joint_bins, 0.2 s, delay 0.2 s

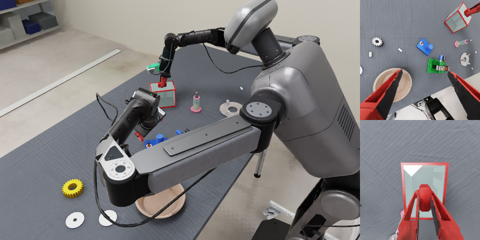R joints 34 160 -122 -3 -70 -6, 623 -203 131, 18 17 -97, 69 -72 0, 20. L joints -43 113 -38 13 61 -72, 363 218 251, 31 -42 -85, -20 -91 37, 90. Camera -140 808 906, 42 -66 -63, -84 -54 0

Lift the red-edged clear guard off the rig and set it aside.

128 128 129 128 128 129 0 128 128 128 128 128 128 255
